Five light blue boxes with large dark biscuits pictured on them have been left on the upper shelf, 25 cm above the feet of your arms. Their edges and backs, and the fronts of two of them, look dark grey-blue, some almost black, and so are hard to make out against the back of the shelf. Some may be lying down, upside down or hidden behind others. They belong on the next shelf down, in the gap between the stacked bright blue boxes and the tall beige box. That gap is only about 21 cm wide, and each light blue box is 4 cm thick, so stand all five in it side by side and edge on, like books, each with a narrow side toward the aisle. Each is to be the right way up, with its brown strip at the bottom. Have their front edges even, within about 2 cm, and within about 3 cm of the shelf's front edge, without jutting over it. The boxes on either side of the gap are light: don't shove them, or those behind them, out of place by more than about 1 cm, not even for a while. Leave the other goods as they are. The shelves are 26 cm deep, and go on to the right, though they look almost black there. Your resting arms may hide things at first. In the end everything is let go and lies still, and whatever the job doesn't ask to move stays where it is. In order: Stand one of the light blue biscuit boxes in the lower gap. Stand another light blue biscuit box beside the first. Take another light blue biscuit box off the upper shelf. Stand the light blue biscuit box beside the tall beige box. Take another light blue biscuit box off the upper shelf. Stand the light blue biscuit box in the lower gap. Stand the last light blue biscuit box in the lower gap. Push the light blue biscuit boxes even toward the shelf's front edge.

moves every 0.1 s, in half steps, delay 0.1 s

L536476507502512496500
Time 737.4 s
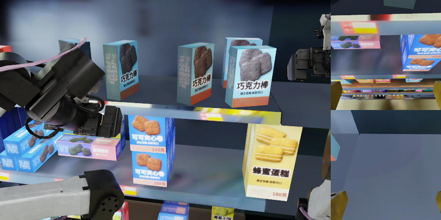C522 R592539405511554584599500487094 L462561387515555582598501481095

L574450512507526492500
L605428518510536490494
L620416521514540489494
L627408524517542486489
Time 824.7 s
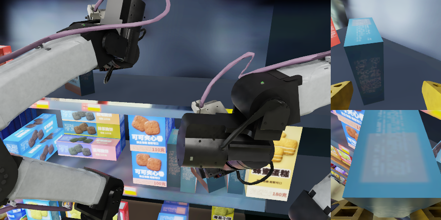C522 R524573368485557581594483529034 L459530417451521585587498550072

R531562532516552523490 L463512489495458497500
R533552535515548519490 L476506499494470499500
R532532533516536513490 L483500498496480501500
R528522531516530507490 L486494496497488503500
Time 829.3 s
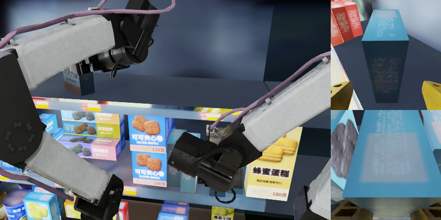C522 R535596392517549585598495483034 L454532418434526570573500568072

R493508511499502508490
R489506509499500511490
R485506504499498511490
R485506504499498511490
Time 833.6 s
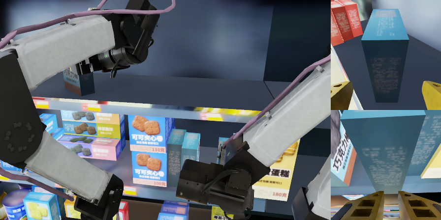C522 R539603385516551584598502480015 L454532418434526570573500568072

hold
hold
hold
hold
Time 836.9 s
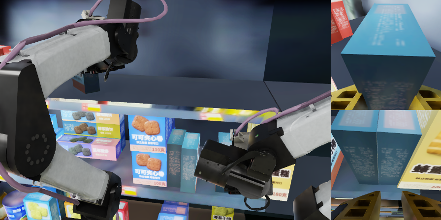C522 R549594384518552583598490484027 L453534423442529576579500561035

R534420478485500504519 L540476463501514494490
R536426478480500501518 L541476462501516494490
R539424479478500502509 L545472464501518494490
R541422480478500502517 L545474464502520493490
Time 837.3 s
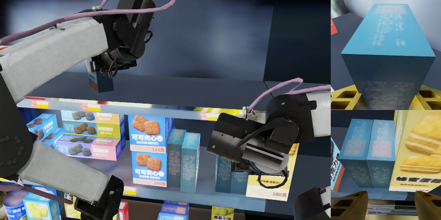C522 R553580382516555582599493485049 L463532419455532583588499548035

R542424479477500503517 L541474462504518492490
R541424477477498503510 L541472462504518492490
R528450480481496502500 L519474469505508493490
R524450486485498504510 L519476472503508495490
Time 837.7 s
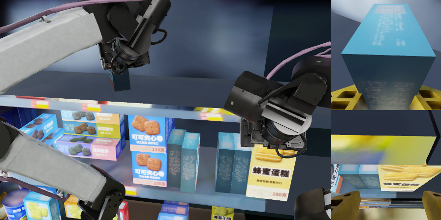C522 R559566381516560579598495483066 L474530415472534590595494532035

R525444490487500506510 L524478473503510495490
R529422495489504512505 L540474470505520493490
R517436496492500512500 L525476477506512495490
R519446508493502508500 L524478476503512495490
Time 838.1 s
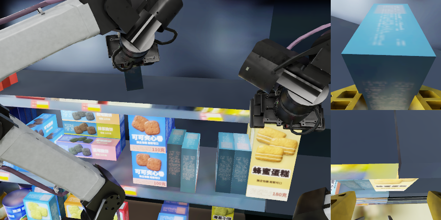C522 R564556381519562576598496479076 L482528411485536592598490520035

R522452521495506507500 L534474472503516495490
R524442532499510508500 L545472469504520492490
R520442535504510512500 L551474464504522492490
R518450532506510511500 L550474460504522492490
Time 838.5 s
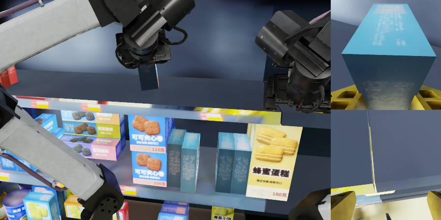C522 R572549383528564572595494469076 L492527406501538593599486505034

R520458528506510511500 L545474461504520492490
R506466521507504512500 L544472459505518491490
R493474516508498514500 L543470458505518491490
R482478512510492512500 L545466454507520489490
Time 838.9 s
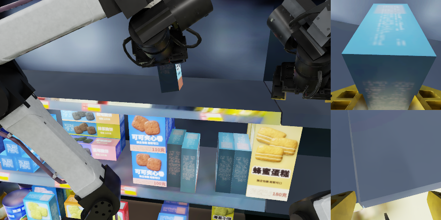C522 R577546386535565568591492460076 L504526399519540590597481488034

R482478512510494512500 L545472451507520489490
R483478511511494514500 L541478449507518489490
R483478511511496514500 L541482449505516491490
R486480508510496512500 L525480467505508491490
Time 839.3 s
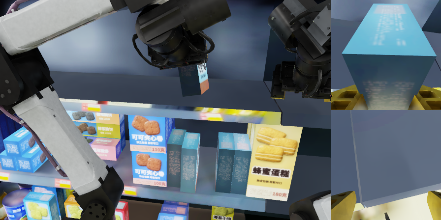C522 R577545386533565568592494461076 L516525388535540584593477472034

R492486506508498509500 L522496470505504491490
R497492503504500505500 L522512467505504493490
L527522457505506493490
L523522468506502498490
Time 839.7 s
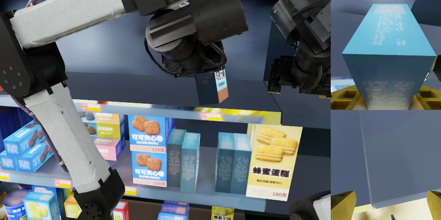C522 R575543387529564571593499463076 L523528380543541580590473466034

L518534475507498499490
L512544477507498499490
L514556473507498502490
L514540479507498499490
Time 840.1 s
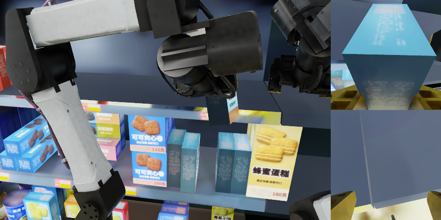C522 R575543387529564571593499463076 L527536374544543579590474464034

L512544483507496499490
L509552485506496501490
L507568484508496504490
L507552487508496504490
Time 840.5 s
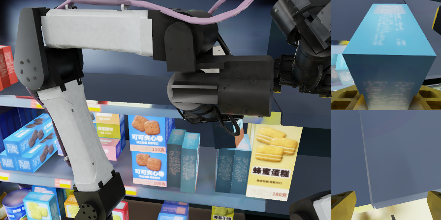C522 R575543387529564572593499463076 L530547370543544579590476464034

L504554489507494502490
L504556492505494503490
L502572493507494505490
L502556496507496505490
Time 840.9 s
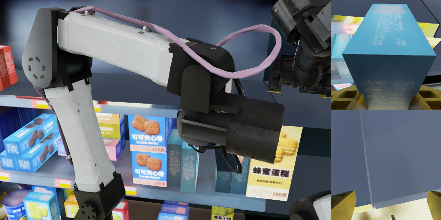C522 R575543387529564572593499463076 L532558368539545580592479467034

L500558500507494505490
L499560506508494507490
L496574511510492510490
L496558508510494510490
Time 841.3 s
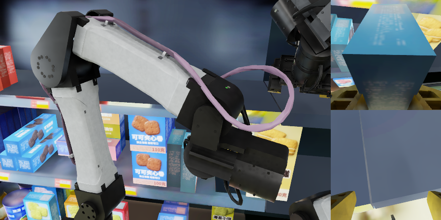C522 R575543387529564571593499463076 L532572368535546582594484469034

L494554518510490510490
L492548525512490508490
L488550530514490512490
L487544526514492512490
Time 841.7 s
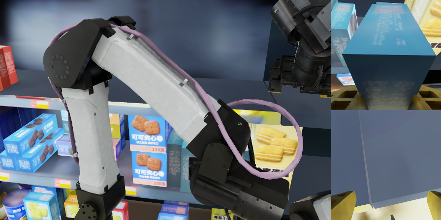C522 R575543387529564571593499463076 L531581369530546584595488473034

L492522519512494508490
L491512520511496507490
L488508523512496508490
L483510524514496512490
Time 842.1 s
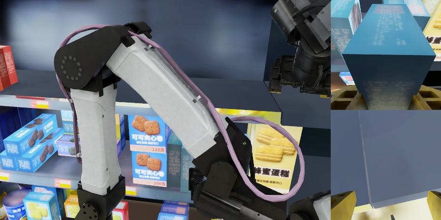C522 R575543387529564571593499463076 L531588372525545585597490477034

L484508521514496514490
L485504520514496514490
L485502520514496512490
L484502521514498512490
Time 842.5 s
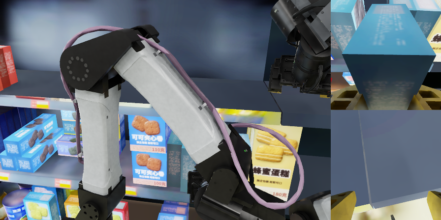C522 R575543387529564571593499463076 L530591373522545587598493479034

L484502521514498512490
L487496518514500512490
L490490513513500510490
L490486510513502510490
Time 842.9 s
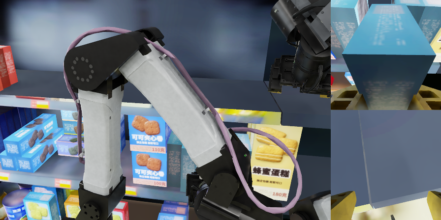C522 R575543387529564571593499463076 L529593375520545587598494481034

L490486510513502510490
L490486510513502510490
L490486510513502510490
L490486510513502510490
L490486510512502508490
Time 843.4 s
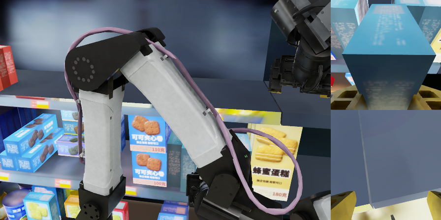C522 R575543387529564571593499463076 L529593375519544588598495481034

L493488508508500507490
L495492504505500503490
L498496501
hold
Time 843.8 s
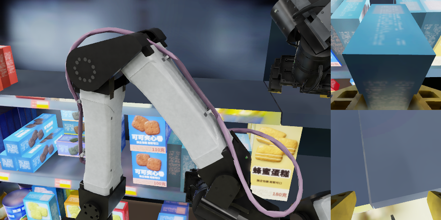C522 R575543387529564571593499463076 L528591376518540590598500480034

hold
hold
hold
hold
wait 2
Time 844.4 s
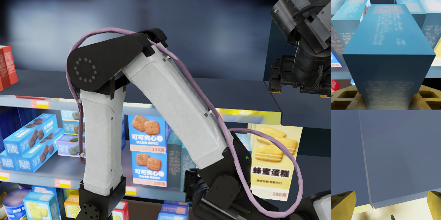C522 R575543387529564571593499463076 L528591376518540590598500480034

hold
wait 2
L504504505505500496490
L506504511511500494490
L507504512512500493490
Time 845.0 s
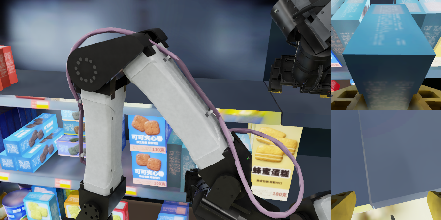C522 R575543387529564571593499463076 L528591376518539590598500480034

L504506515512498493490
L500510516512498496490
L497514515512498498490
L496512514510498500490
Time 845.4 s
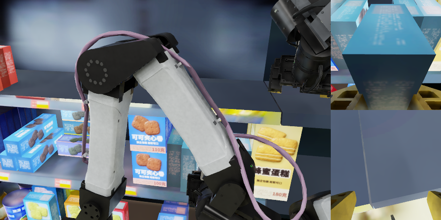C522 R575543387529564571593499463076 L529592378518534592598499481034

L495506509507500499490
L493502508
L493500508
L492502506
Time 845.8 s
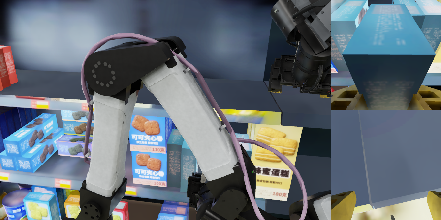C522 R575543387529564571593499463076 L529593379518532593598500481034

L494502505
L495500504
hold
hold
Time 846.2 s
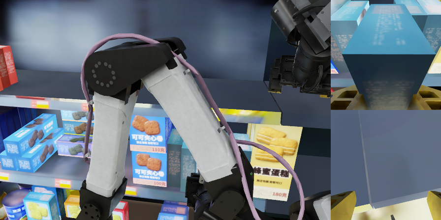C522 R575543387529564571593499463076 L528593379518531593598500481034

hold
hold
L494496502497500497490
L488494504498500494490
L483494508498502494490
